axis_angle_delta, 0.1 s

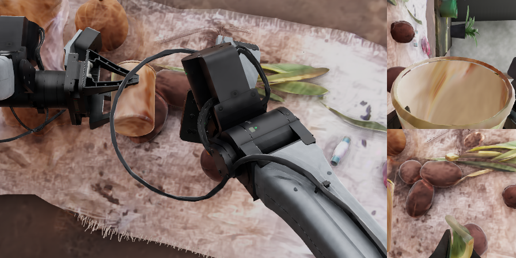R 326 -25 189, 65 21 -73, 11 -98 -19, 6. L 353 105 159, 18 -98 -7, -1 -7 100, 68. Camera -100 -69 841, 51 9 -86, 17 -99 0

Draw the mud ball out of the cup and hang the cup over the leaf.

right position: 0.0 0.5 -0.9; rotation: 0.69 -0.42 0.58 1.9; gripper: 0.0
left position: 0.0 -1.5 6.5; rotation: -0.17 0.99 0.00 36.4; gripper: 6.5
